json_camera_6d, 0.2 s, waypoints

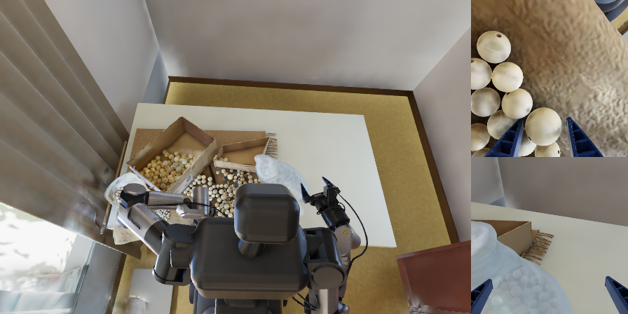R 349 115 1157, -27 -69 67, 96 -26 12, 101. L -148 320 1287, 1 48 87, -71 62 -33, 37. Camera 1315, 1 -46 -89
{"right": {"position": [0.349, 0.115, 1.157], "rotation": [-0.092, -0.676, -0.731, 0.958, -0.261, 0.120], "gripper": 0.101}, "left": {"position": [-0.148, 0.320, 1.287], "rotation": [0.701, 0.622, -0.350, -0.713, 0.616, -0.335], "gripper": 0.037}}

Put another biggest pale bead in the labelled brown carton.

{"right": {"position": [0.349, 0.115, 1.157], "rotation": [-0.092, -0.676, -0.731, 0.958, -0.261, 0.120], "gripper": 0.101}, "left": {"position": [-0.148, 0.318, 1.287], "rotation": [0.700, 0.623, -0.349, -0.714, 0.616, -0.333], "gripper": 0.022}}
